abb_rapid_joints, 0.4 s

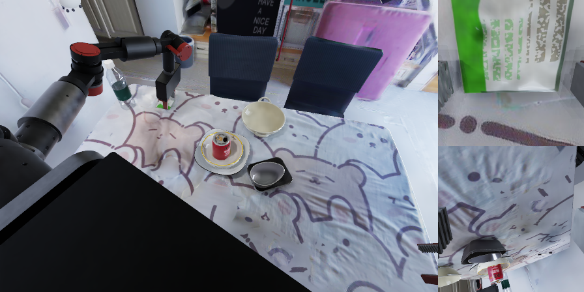R joints 25 80 -81 -78 26 -58 -105, 396 -301 163, -22 57 -79, -96 2 29, 70. L joints 8 54 15 -43 -90 76 -116, 557 616 24, -5 19 -98, 95 30 1, 70. Torso joints 522. Base. Head 34 54. Camera 98 35 665, 48 33 -81, 56 -83 0
T_ROB_R: MoveAbsJ [25.3,80.0,-81.3,-77.6,26.2,-57.8,-104.9], vmax, fine, tool0;
T_ROB_R: g_MoveTo 69.8;
T_ROB_L: MoveAbsJ [8.3,53.5,15.2,-42.8,-89.7,75.6,-116.3], vmax, fine, tool0;
T_ROB_L: g_MoveTo 70.0;
Set_torso [522.5];
Set_base [0.0,0.0,0.0];
Set_head [34.3,54.4];

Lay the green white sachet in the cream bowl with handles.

T_ROB_L: MoveAbsJ [8.9,53.6,15.2,-42.4,-89.6,75.1,-116.2], vmax, fine, tool0;
